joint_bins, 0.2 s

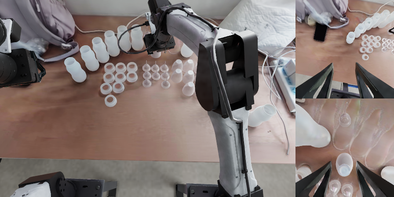R joints 21 141 120 -46 -1 0, 534 -24 36, 37 15 -91, 36 -93 -1, 58. L joints 12 67 70 -63 0 0, 272 289 229, 49 11 -86, 21 -98 0, 52. Camera 50 -10 564, 43 2 -90, 4 -100 -1

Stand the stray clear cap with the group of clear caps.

128 128 128 128 128 128 143 128 128 128 128 128 128 137
